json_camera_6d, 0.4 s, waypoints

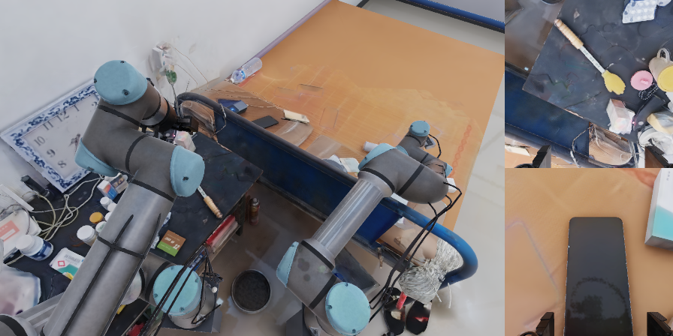R 806 -16 1397, 32 50 81, 13 82 -56, 87. L -214 -106 759, 3 12 99, -100 -8 4, 88. Camera 1177, 2 -56 -83
{"right": {"position": [0.806, -0.016, 1.397], "rotation": [0.939, -0.284, -0.192, 0.134, 0.819, -0.558], "gripper": 0.087}, "left": {"position": [-0.214, -0.106, 0.759], "rotation": [-0.085, 0.989, -0.118, -0.996, -0.081, 0.038], "gripper": 0.088}}

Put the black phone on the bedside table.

{"right": {"position": [0.822, 0.007, 1.436], "rotation": [0.939, -0.287, -0.190, 0.137, 0.819, -0.558], "gripper": 0.087}, "left": {"position": [-0.214, -0.106, 0.759], "rotation": [-0.085, 0.989, -0.118, -0.996, -0.081, 0.038], "gripper": 0.088}}
